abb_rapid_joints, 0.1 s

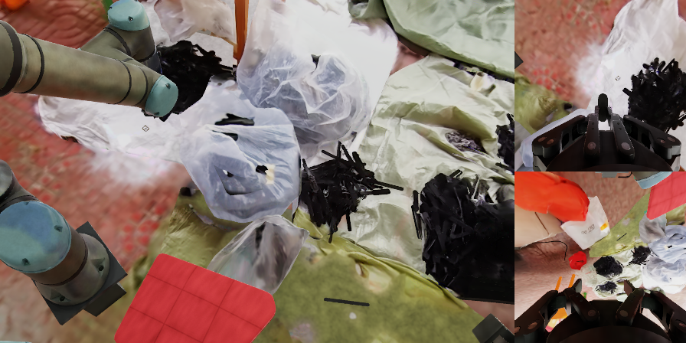R joints 45 -128 111 -95 -71 -40, 369 -342 593, 47 0 -88, 1 100 0, 87. L joints 104 -78 130 -141 -90 53, 381 519 186, 0 0 -100, 61 79 0, 19. Camera 119 -177 1101, 32 37 -87, 75 -66 0
T_ROB_R: MoveAbsJ [45.2,-127.9,111.1,-94.8,-71.1,-39.6], vmax, fine, tool0;
T_ROB_R: g_MoveTo 87.2;
T_ROB_L: MoveAbsJ [103.9,-78.5,130.0,-141.5,-90.5,52.6], vmax, fine, tool0;
T_ROB_L: g_MoveTo 19.0;

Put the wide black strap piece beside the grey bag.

T_ROB_L: MoveAbsJ [96.9,-84.8,130.5,-135.7,-90.8,46.3], vmax, fine, tool0;
T_ROB_L: g_MoveTo 0.0;
